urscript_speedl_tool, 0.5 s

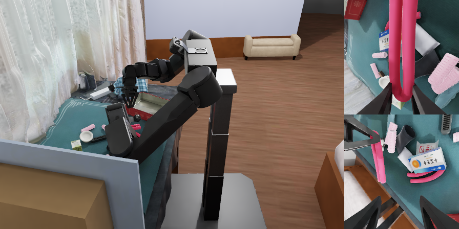R -207 856 1328, 4 80 -59, -36 57 74, 57. L -254 901 1187, -14 84 53, 31 54 -78, 26. Base. Camera 1035, 0 56 83, 100 0 0

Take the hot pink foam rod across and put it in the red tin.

speedl(in_tool([-0.023, -0.070, 0.068, 0.31, 0.06, 0.16]), a=5) # right
rq_move(107) # right
speedl(in_tool([0.044, -0.047, 0.014, 0.43, 0.20, 0.14]), a=5) # left
rq_move(255) # left
set_base([0.000, 0.000, 0.000])
